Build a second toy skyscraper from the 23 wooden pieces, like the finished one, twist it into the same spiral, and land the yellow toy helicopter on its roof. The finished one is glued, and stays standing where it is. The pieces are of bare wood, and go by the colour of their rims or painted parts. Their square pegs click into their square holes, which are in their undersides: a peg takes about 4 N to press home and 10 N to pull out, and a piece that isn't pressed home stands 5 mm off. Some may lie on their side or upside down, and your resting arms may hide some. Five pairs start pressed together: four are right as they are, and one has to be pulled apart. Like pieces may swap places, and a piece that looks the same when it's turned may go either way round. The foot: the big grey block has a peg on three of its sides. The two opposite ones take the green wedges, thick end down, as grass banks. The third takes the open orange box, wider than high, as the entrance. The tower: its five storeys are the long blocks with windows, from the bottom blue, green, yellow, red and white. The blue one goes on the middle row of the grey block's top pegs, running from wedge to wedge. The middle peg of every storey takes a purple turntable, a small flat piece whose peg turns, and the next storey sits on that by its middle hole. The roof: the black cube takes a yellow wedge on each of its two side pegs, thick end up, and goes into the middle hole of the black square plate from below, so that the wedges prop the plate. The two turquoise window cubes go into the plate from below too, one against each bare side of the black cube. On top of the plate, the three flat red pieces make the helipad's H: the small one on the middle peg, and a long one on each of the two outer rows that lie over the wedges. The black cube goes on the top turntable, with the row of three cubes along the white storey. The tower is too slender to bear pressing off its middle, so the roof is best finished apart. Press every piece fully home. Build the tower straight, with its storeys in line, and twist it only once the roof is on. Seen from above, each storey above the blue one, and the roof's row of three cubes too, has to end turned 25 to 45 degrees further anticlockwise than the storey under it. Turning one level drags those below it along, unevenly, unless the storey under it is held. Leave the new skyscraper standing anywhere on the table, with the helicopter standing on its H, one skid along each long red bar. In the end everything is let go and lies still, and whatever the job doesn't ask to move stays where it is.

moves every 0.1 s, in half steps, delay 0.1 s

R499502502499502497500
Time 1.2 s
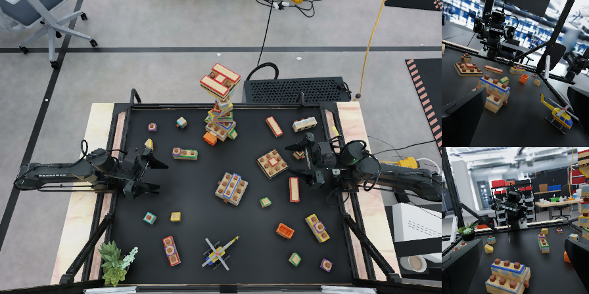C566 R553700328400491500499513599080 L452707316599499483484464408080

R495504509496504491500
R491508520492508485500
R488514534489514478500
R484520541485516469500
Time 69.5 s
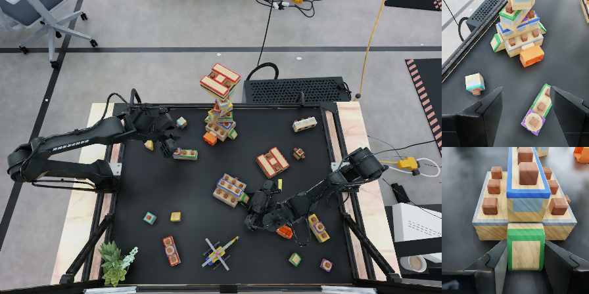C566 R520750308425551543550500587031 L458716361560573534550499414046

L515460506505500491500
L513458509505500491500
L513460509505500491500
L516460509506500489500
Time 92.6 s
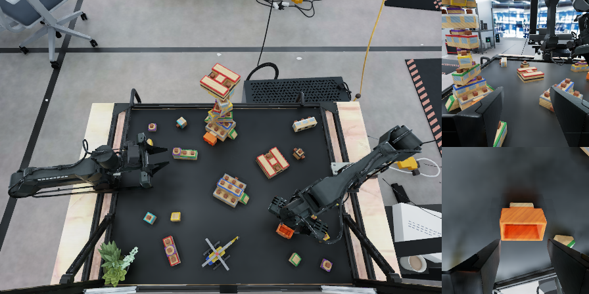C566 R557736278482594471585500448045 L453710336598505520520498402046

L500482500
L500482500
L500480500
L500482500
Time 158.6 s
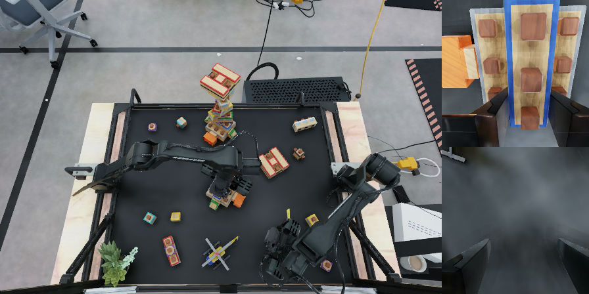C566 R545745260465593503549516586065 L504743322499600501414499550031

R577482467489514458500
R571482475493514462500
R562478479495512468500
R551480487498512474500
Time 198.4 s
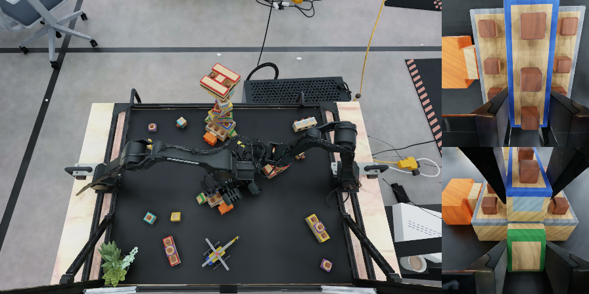C566 R506751321424549457450500587031 L500743319499600500451500587032

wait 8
R500500500499500502516
R497496501499500502516
R498500499500500500514
hold
hold
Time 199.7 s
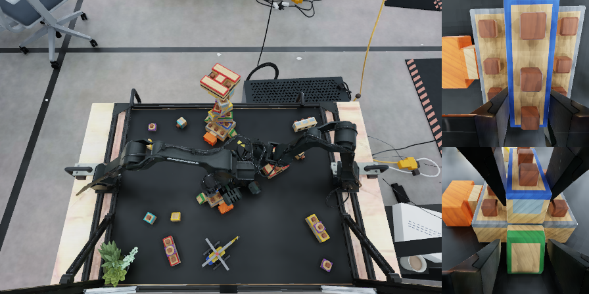C566 R506750322424549457450499587045 L500743319499600500451500587032

hold
hold
R512494507
R525490513
R543478521
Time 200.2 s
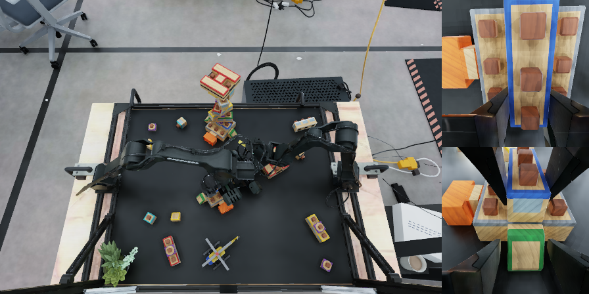C566 R508749323424549457451500587045 L500743319499600500451500587032

R553472529501500498500
R540478522
R539458508501510494500
R545434497500522491500
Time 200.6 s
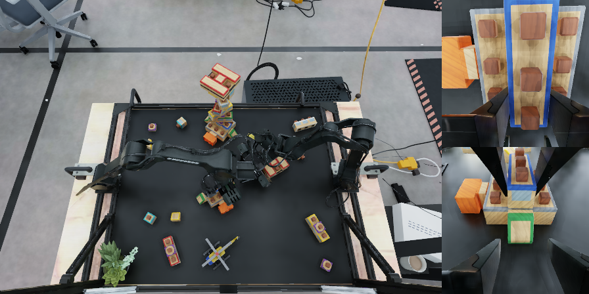C566 R516742327424549458452499588045 L500743319499600500451500587032

R552420496501528489500
R552422501501530489500
R552420496501526489500
R553422495501526489500
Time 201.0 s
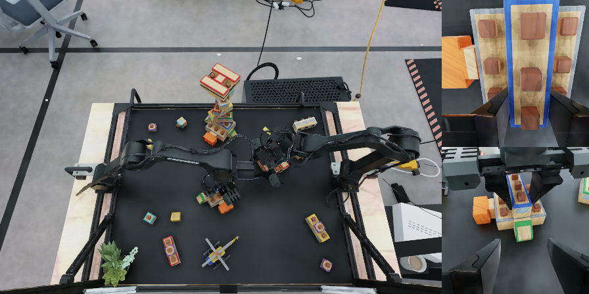C566 R526726326421556474470501595045 L500743319499600500451500587032

R538422493501530489500
R524426490503534490500
R518428487501536489500
R518430487501534489500
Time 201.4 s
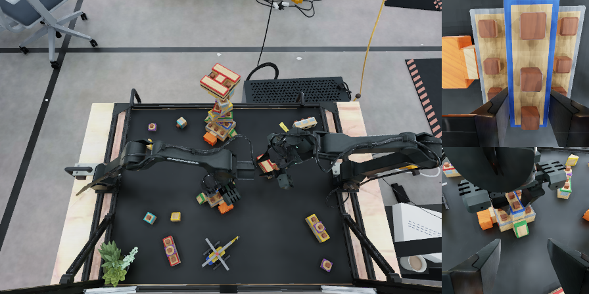C566 R532711324422562493491501600045 L500743319499600500451500587032

R512456495501520494500
R504486500501508498500
hold
hold
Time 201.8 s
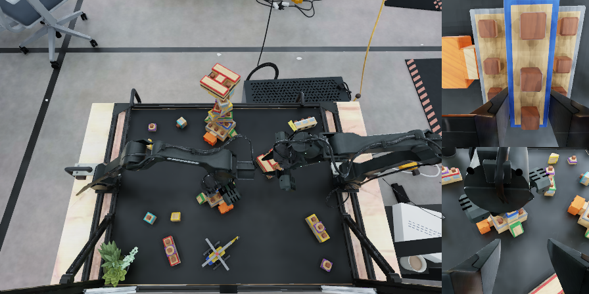C566 R534705323424565500500500600045 L500743319499600500451500587032

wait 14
L500498500
L500496500
L499498502499484502490
L499494502500470500490
L500496504500460500490
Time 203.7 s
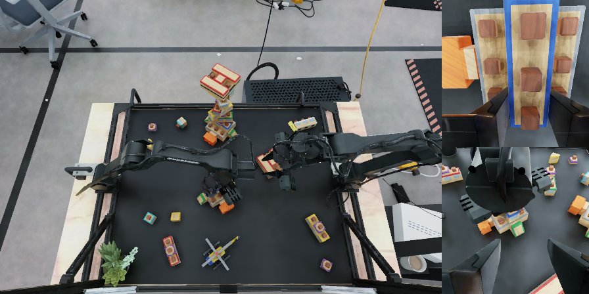C566 R534705323424565500500500600045 L500743319499600501442499581032

L501498503498462499490
L501498503498460499490
L499498502497462501490
L499496502498462499490
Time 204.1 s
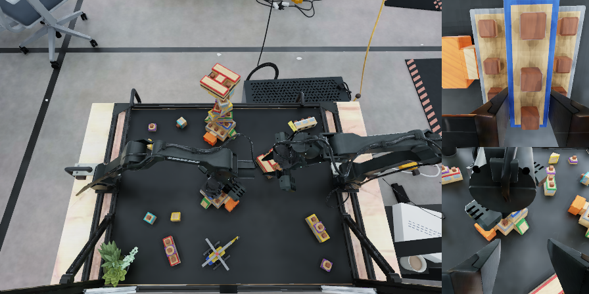C566 R534705323424565500500500600045 L500743320499600501422499563032

L499498502498462499490
L497500501498462499490
L499498502498460499490
L498498499498462499490
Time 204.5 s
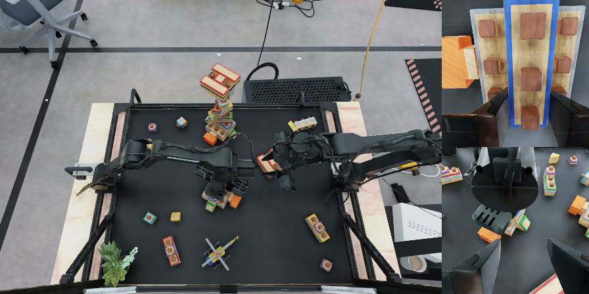C566 R534705323424565500500500600045 L500743320499600501409499541032

L498498499498462499490
L496498498500462500490
L497498496498462499490
L497498496498462499490
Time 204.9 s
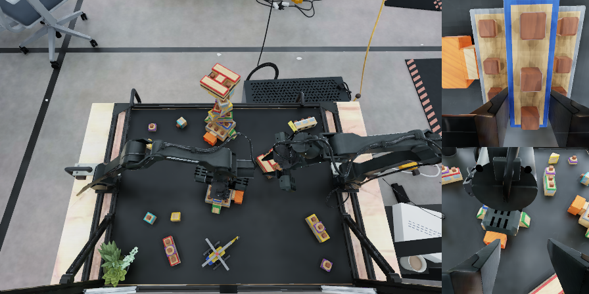C566 R534705323424565500500500600045 L499743320499600501401499515032

L499496497498460499490
L496498495497462501490
L496498495498462499490
L497498496498462499490
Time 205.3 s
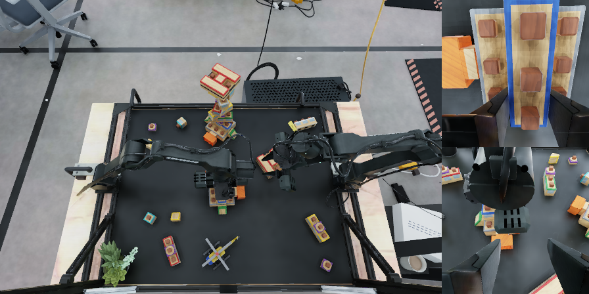C566 R534705323424564500500500600045 L499743320499600500401499488032

L498498495498460499490
L499496493498462499490
L498498495500462500490
L498498492500462500490
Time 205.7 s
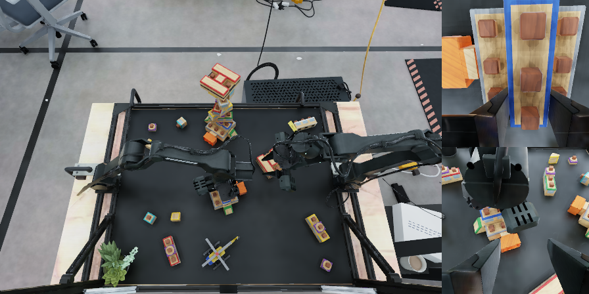C566 R534705323424564500500500600045 L498743318499600500407499462032

L498498492498462499490
L497498489498462499490
L500498491498462499490
L501498489498462499490
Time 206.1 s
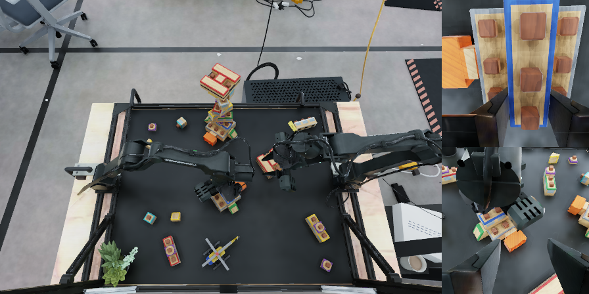C566 R534705323424565500500500600045 L498743317499600501421499439032

L501496489498462499490
L499498493500476500490
L501498494498480499490
L499504493500476500490
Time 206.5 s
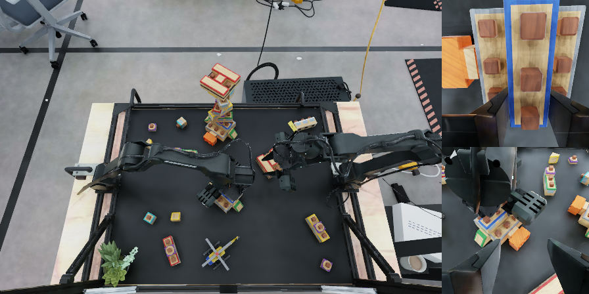C566 R534705323424565500500500600045 L498743315499600500436500423032

L500504491498476499490
L502502496500486500490
L499504497
L500500500
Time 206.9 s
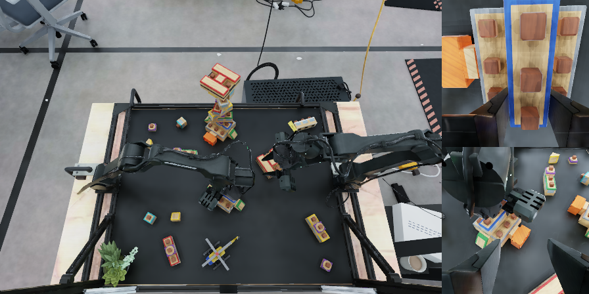C566 R534705323424565500500500600045 L498743314499600500443500418032

hold
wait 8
L499502497500500500514
L500500500500500500507
L501502498500500500505
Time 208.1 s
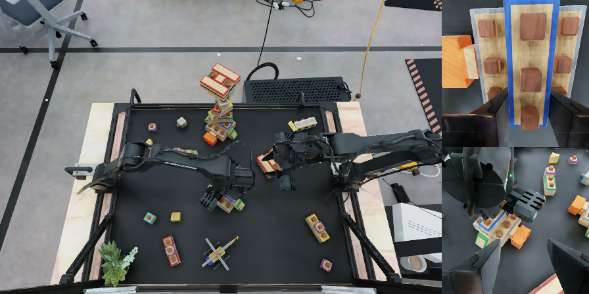C566 R534705323424565500500500600045 L498743314499600500443500418039

hold
hold
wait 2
L498488504
L499474502
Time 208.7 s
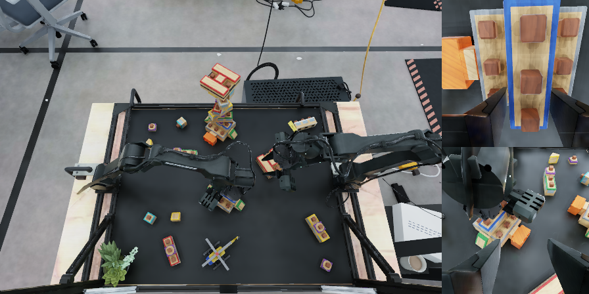C566 R534705323424565500500500600045 L498743314499600500443500418038

L499476502
L502474501
L500474500
L500468500
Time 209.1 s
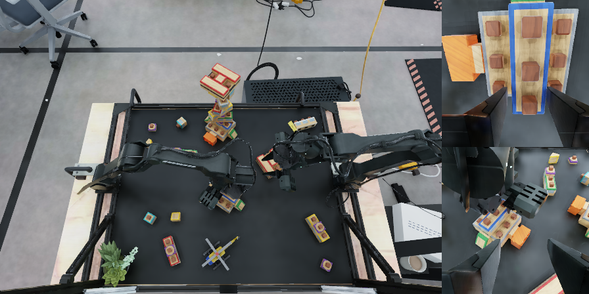C566 R534705323424565500500500600045 L498738315499600500443500418038

L501468498
L501470498
L500472500
L498486499
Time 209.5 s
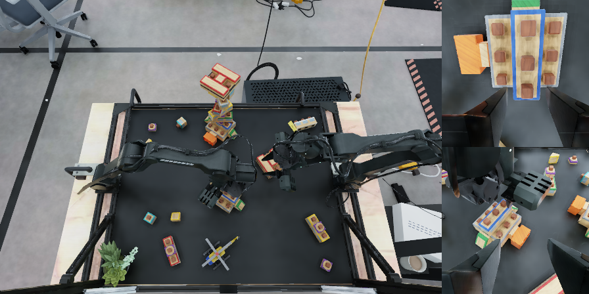C566 R534705323424565500500500600045 L498732314499600501443500418038

L500496500
hold
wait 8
L491492509502502501500
L468480530504506502500
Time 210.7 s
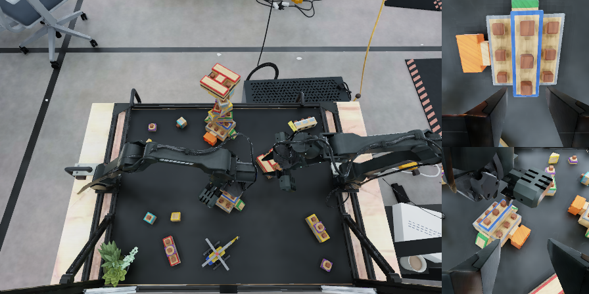C566 R534705323424565500500500600045 L498731315499600501443500418038

L437464557507510504500
L408456573511514506500
L386456579511516508500
L376462573510518510500
